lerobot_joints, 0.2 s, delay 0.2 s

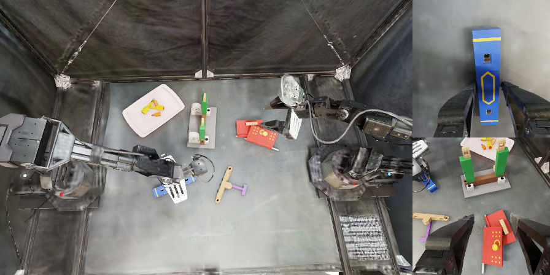R joints -33 -36 52 26 25 -32, 147 -178 202, 25 73 -64, 94 -33 -1, 49. L joints -4 13 27 0 49 -26, -26 123 16, -1 0 -100, -93 -36 1, 37. Camera -171 24 869, 35 -2 -94, -4 -100 1
{"right_j1.pos": -32.7, "right_j2.pos": -35.8, "right_j3.pos": 52.3, "right_j4.pos": 25.6, "right_j5.pos": 25.2, "right_j6.pos": -31.8, "right_grip.pos": 80, "left_j1.pos": -3.8, "left_j2.pos": 13.0, "left_j3.pos": 27.4, "left_j4.pos": 0.4, "left_j5.pos": 49.1, "left_j6.pos": -26.4, "left_grip.pos": 60}

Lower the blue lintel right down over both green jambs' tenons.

{"right_j1.pos": -32.7, "right_j2.pos": -35.8, "right_j3.pos": 52.3, "right_j4.pos": 25.6, "right_j5.pos": 25.2, "right_j6.pos": -31.8, "right_grip.pos": 81, "left_j1.pos": -3.8, "left_j2.pos": 12.3, "left_j3.pos": 27.0, "left_j4.pos": 0.4, "left_j5.pos": 50.0, "left_j6.pos": -26.4, "left_grip.pos": 0}
